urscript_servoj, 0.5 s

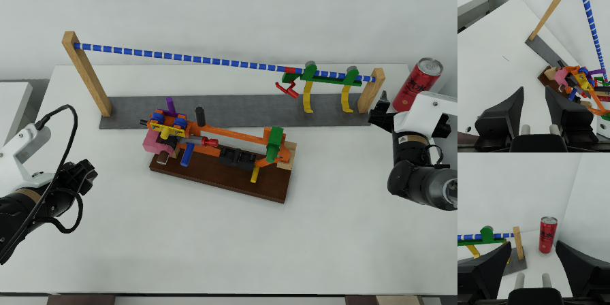R joints -1 100 -35 20 -48 -11, 436 -355 149, 93 -27 -23, -28 -96 0, 80. L joints -8 50 -32 -4 33 -44, 246 262 174, 67 -9 -74, 43 -77 48, 37. Camera -4 -7 705, 50 2 -87, 1 -100 -1
servoj([-0.0139, 1.7461, -0.6108, 0.3551, -0.8418, -0.1888]) # right
rq_move(25) # right
servoj([-0.1344, 0.8783, -0.5542, -0.0726, 0.5766, -0.7616]) # left
rq_move(147) # left

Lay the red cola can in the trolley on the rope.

servoj([-0.2804, 2.0655, -0.7933, -0.0325, -0.9039, 0.0104]) # right
rq_move(24) # right
rq_move(144) # left
